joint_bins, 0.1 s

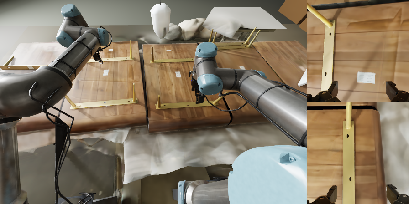R joints 81 -88 114 -118 -100 -99, 484 -313 279, 0 -17 -99, -100 1 0, 87. L joints 78 -42 50 -110 -97 -104, 859 244 282, 17 -17 -97, -98 -4 -17, 87. Camera 79 -8 878, 54 -9 -84, -10 -99 4

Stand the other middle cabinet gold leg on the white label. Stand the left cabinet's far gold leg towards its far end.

done
